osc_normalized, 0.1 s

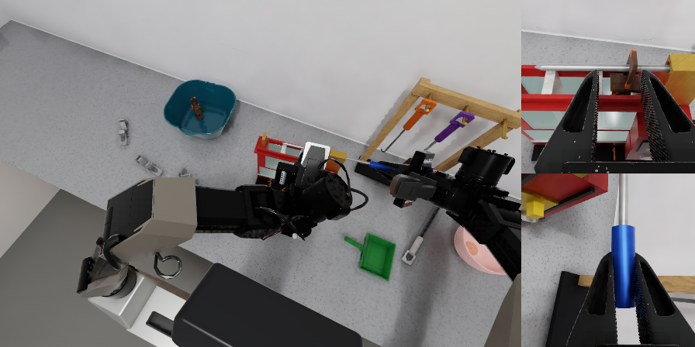R 484 -147 209, 38 78 -50, 70 12 71, 15. L 414 16 247, 93 15 -34, 16 -99 0, 28. Camera 128 4 727, 38 18 -91, 42 -91 0

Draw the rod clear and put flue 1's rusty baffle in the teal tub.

[0.000, 0.000, 0.000, 0.000, 0.000, 0.000, 1.00, -0.002, 0.001, -0.002, 0.000, 0.000, 0.000, 0.43]
